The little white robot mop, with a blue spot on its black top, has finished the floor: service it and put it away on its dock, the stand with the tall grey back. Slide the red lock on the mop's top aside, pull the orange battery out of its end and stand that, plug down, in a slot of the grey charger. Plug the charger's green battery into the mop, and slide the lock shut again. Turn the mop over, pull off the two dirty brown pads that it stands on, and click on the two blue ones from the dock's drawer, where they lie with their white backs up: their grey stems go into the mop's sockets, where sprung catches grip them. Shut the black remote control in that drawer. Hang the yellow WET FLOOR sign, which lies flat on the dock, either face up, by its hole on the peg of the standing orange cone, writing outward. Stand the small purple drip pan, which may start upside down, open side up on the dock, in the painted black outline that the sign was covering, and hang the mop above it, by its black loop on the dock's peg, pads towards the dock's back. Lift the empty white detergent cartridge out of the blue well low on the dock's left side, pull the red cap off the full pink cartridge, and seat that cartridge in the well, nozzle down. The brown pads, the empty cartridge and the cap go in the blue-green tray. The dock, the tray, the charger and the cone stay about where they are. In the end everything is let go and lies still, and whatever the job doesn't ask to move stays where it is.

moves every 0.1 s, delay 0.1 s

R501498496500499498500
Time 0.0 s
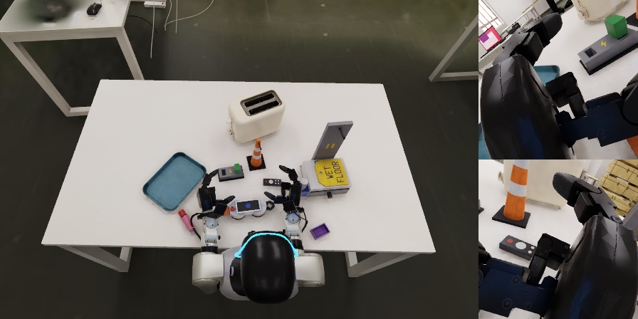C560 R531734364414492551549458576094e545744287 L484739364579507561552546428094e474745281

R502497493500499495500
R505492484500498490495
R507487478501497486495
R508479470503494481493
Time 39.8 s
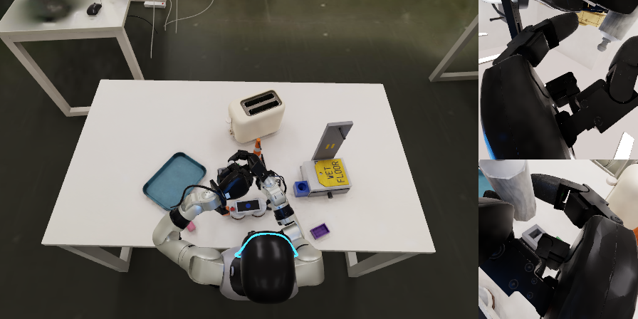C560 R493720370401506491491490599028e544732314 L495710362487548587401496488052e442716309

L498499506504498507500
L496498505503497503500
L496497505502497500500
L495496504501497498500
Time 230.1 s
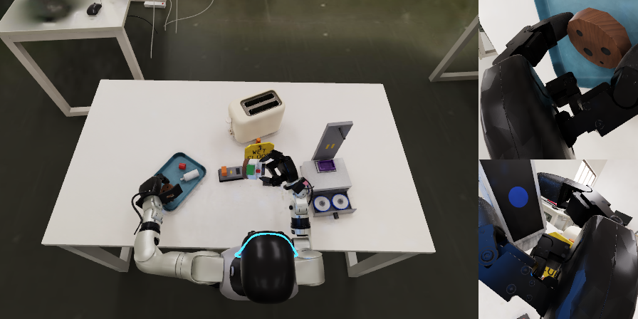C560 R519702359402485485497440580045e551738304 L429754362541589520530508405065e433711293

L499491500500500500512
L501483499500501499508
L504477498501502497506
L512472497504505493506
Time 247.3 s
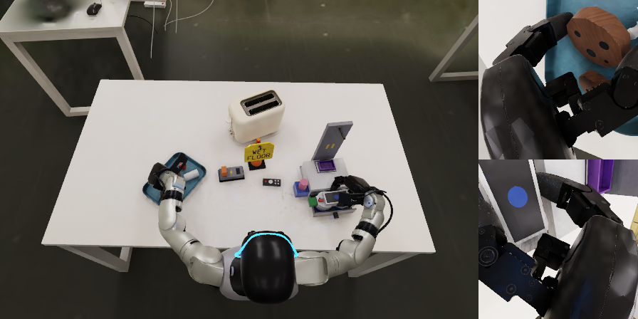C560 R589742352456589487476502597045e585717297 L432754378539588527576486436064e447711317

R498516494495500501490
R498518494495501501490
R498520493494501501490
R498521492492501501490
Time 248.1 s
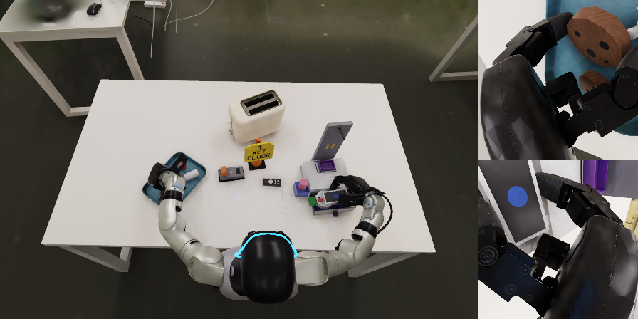C560 R589742353455589491475497597045e585718297 L432754378539588527576486436064e447711317

R499519490491501501490
R499519490490501501490
R498519490490501501490
R498519490491501501490
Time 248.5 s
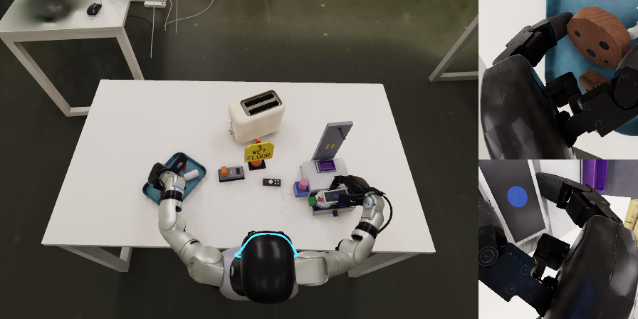C560 R589742353456589492476497597045e585718297 L432754378539588527576486436064e447711317

R498519490491501501490
R498515489491501501490
R498512489490501501490
R498504488490500501490
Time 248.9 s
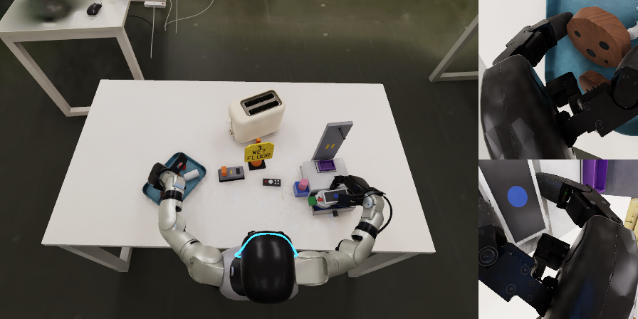C560 R589742353456589491476498597045e585718297 L432754378539588527576486436064e447711317

R498497489492500501490
R498490491494500501490
R497483495497500501490
R498481498
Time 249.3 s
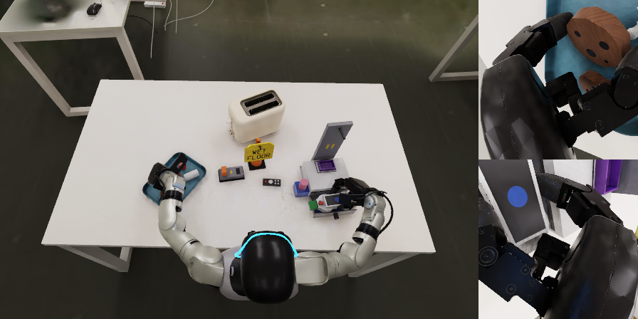C560 R589741349456588483477507597045e586718295 L432754378539588527576486436064e447711317

R498485499
R498492499
R498496499
R498498500
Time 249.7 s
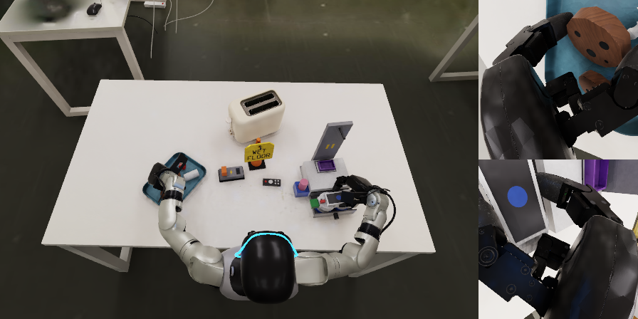C560 R589737349456588483477507597045e586716294 L432754378539588527576486436064e447711317

hold
hold
R499502501500499502490
R499505502499499503490
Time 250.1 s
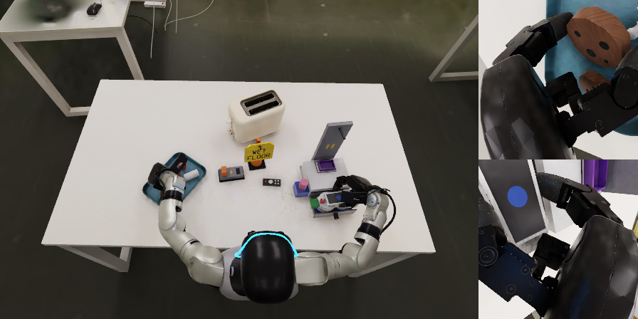C560 R589736349455588483477507597045e586716294 L432754378539588527576486436064e447711317

R499507502499499504490
R497510502498498504490
R497511502499498504490
R497510502499498504490
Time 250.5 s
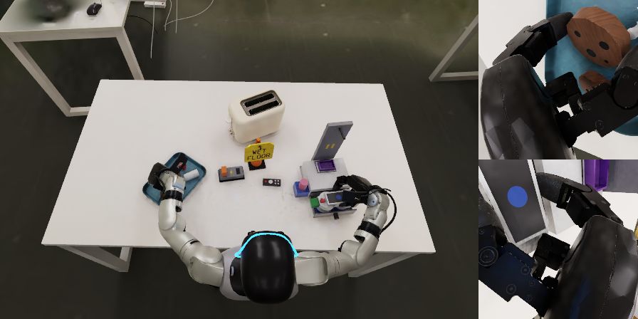C560 R589738350452586483477506597045e586716296 L432754378539588527576486436064e447711317

R498509501499499502490
R498505501
R497505500
R497507500
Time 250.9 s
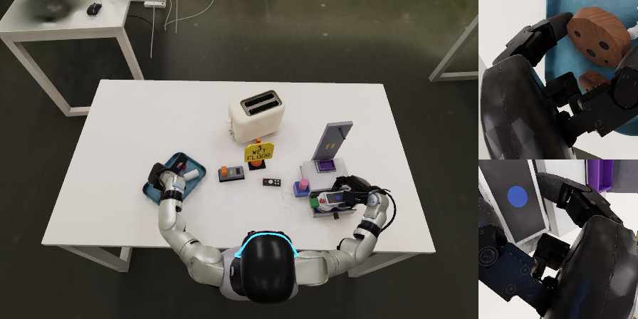C560 R589740350450585483476506597045e585716297 L432754378539588527576486436064e447711317

R497509500
R498510500
R497509500
R497508500
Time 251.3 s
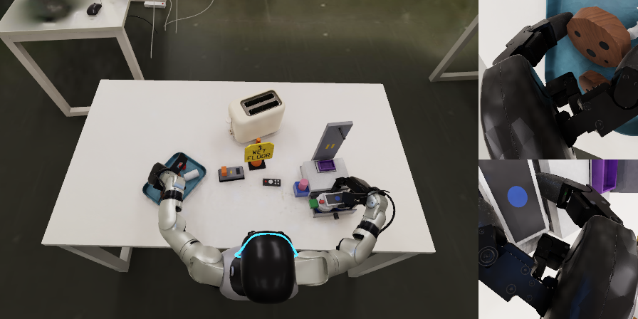C560 R590742350450585483476506597045e585717298 L432754378539588527576486436064e447711317

R497508500
R497510499
R497511498
R497513497496499501490
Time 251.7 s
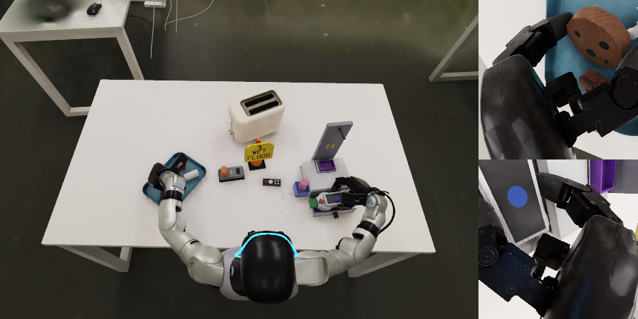C560 R590742351451586485476503597045e585717298 L432754378539588527576486436064e447711317

R497514497496499501490
R497516496495499501490
R497517494494499500490
R498519493493500500490
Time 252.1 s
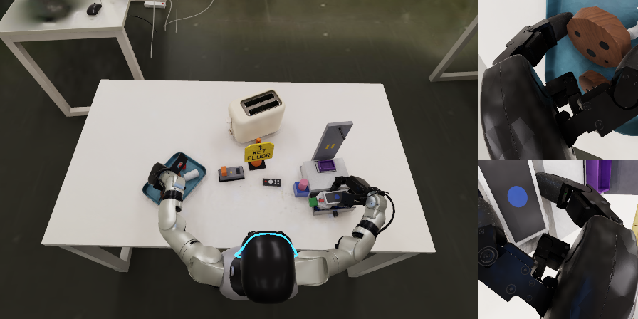C560 R589742352450586487475500597045e584717299 L432754378539588527576486436064e447711317

R498521493493500500490
R498522492492500500490
R498521491491500500490
R498521490491500500490
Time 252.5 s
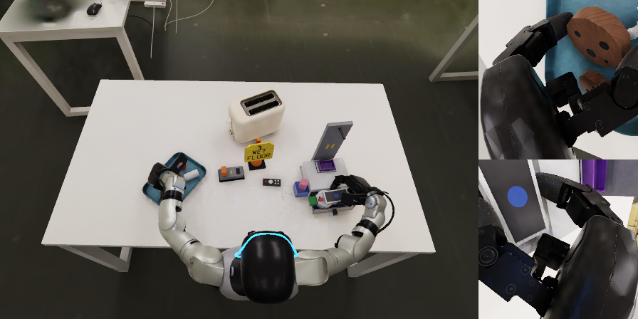C560 R589742353451586490474497597045e584716300 L432754378539588527576486436064e447711317

R498520490490500500490
R498520490490500501490
R498520489490500501490
R498520489490500501490
